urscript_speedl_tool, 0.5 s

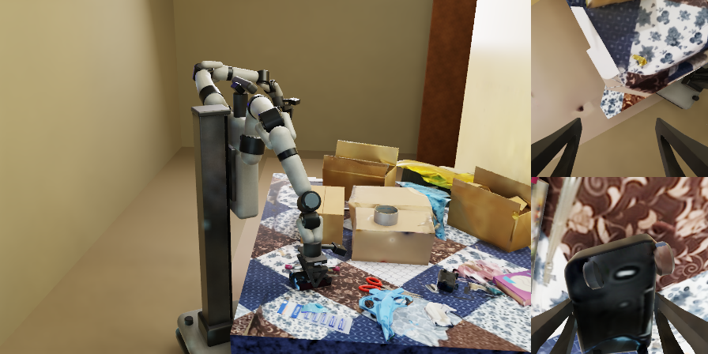R 147 854 1403, 2 100 1, 26 0 -97, 68. L 94 596 2373, 28 94 -20, -59 1 -81, 70. Base. Camera 878, 0 34 94, 100 0 0

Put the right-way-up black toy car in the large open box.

speedl(in_tool([-0.019, -0.002, -0.081, -0.01, -0.11, -0.04]), a=5) # right
rq_move(178) # right
speedl(in_tool([0.000, 0.000, 0.000, 0.00, 0.00, 0.00]), a=5) # left
rq_move(57) # left
set_base([0.000, 0.000, 0.006])
